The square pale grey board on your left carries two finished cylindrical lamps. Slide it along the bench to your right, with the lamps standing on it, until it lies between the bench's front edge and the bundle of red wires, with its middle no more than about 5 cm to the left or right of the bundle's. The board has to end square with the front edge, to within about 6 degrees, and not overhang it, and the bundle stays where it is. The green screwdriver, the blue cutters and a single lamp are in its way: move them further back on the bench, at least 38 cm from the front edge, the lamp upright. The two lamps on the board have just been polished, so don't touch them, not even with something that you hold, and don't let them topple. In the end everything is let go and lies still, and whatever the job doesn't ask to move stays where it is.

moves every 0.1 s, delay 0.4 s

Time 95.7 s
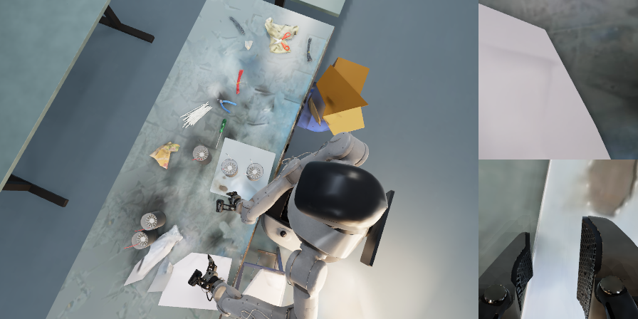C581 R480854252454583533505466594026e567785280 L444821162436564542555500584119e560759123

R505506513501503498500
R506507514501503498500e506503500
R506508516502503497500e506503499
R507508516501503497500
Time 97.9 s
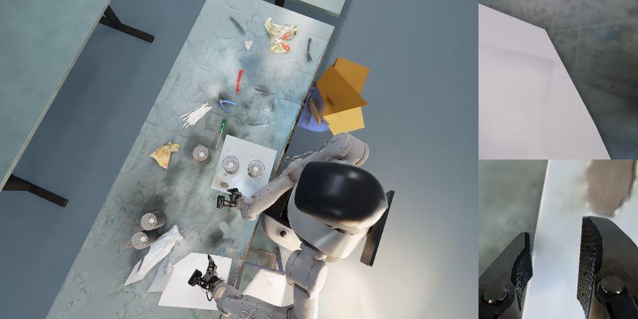C581 R481854257455583534507466594026e571788281 L444821162436564542555500584119e560759123

R506507515502502498500
R507508517502502497500
R507508518503502498500
R507509519503503498500e507504501
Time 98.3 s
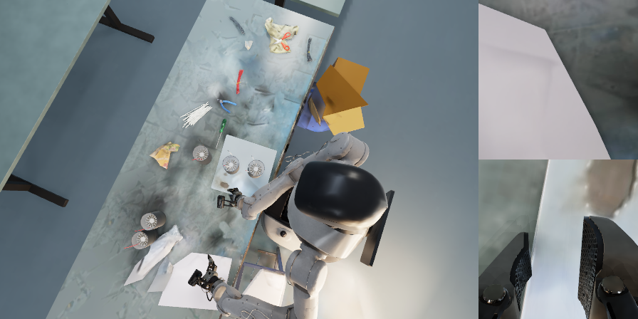C581 R481854258454583533506466594028e572788282 L444821162436564542555500584119e560759123

R507509519502503498500e508504501
R508509518501503497500
R500500500500500500500
R500500500
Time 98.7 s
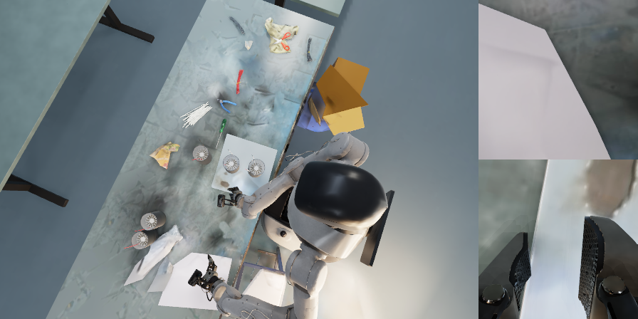C581 R482854259455583534506465594028e573789283 L444821162436564542555500584119e560759123

R500500499
hold
hold
R502503503500501499500
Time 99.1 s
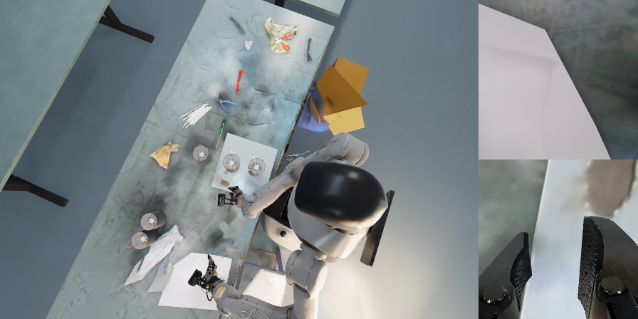C581 R482854260455583534507465593027e573789283 L444821162436564542555500584119e560759123

R503505507
R504505510500502498500
R506506512501502498500
R506506514501502498500
R506507515501502498500
R506507516501503498500
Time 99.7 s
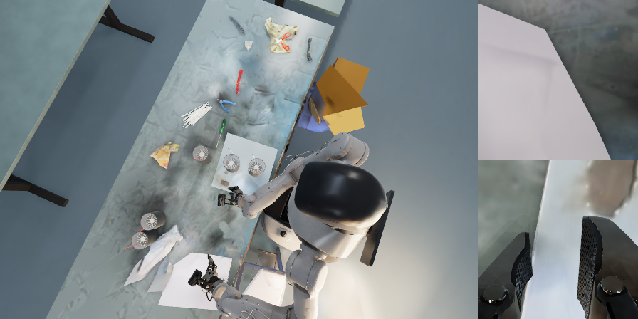C581 R482854260455583534506465594027e573789283 L444821162436564542555500584119e560759123

R507508518502503498500e506503501
R507507519502503498500e507504501
R500500500500500500500
R500500500
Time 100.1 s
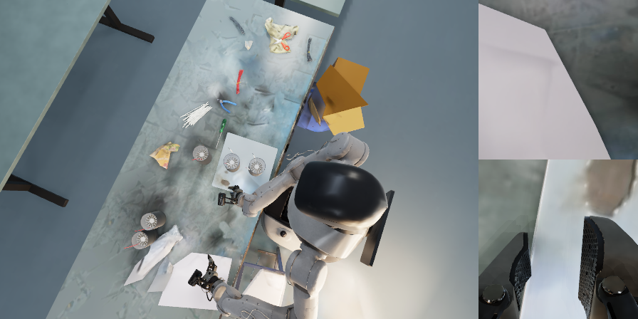C581 R482854261455583533507466594028e574790284 L444821162436564542555500584119e560759123

hold
hold
hold
hold
